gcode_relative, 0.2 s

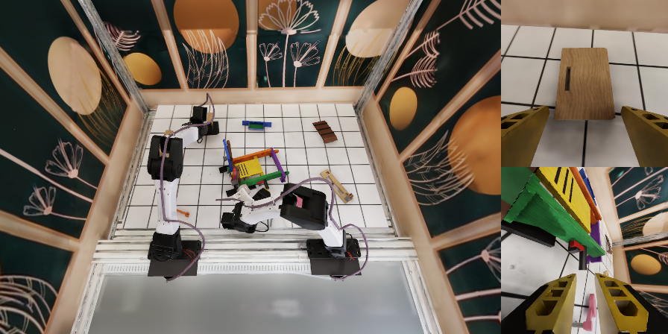R 211 -41 73, 87 -33 -37, 18 -49 85, 22. L 583 240 43, 69 6 -73, 8 -100 -1, 92. Camera -182 3 951, 51 1 -86, -1 -100 -1

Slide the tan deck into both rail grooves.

T1 G91 G1 X0.3 Y-1.1 Z-0.8 A-0.1 B-0.1 C0.0 S22.1
T2 G91 G1 X0.0 Y0.0 Z0.0 A0.0 B0.0 C0.0 S92.6
